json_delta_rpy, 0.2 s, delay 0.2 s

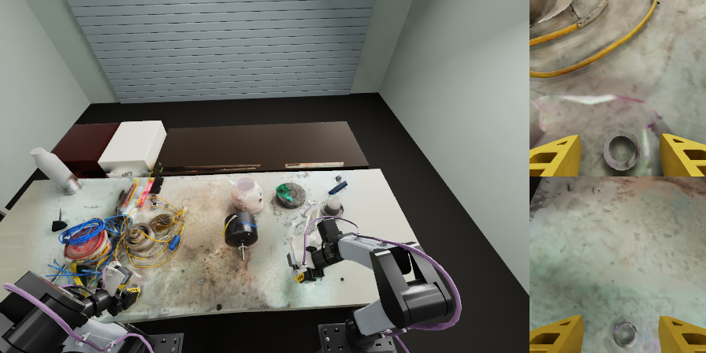R 200 -156 35, -3 71 -70, 99 13 9, 44. L 184 405 13, 60 -38 -70, -55 -84 -1, 47. Camera -88 -46 847, 67 -2 -75, -5 -100 -1

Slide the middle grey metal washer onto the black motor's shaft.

{"right": {"grip": 0.48}, "left": {"position": {"x": -0.3, "y": 0.4, "z": 5.6}, "rotation": {"roll": 1.8, "pitch": -1.3, "yaw": 0.0}, "grip": 0.21}}
